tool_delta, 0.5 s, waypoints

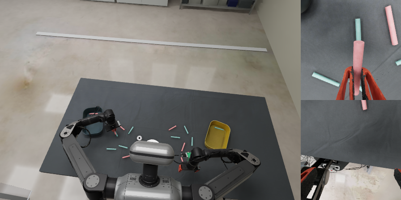R 264 1213 264, -7 99 -14, 100 7 1, 97. L -251 1269 568, 0 100 -1, 89 1 46, 9. Camera 1363, 2 83 56, 100 -2 0

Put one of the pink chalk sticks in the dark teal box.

L632377475501501537491
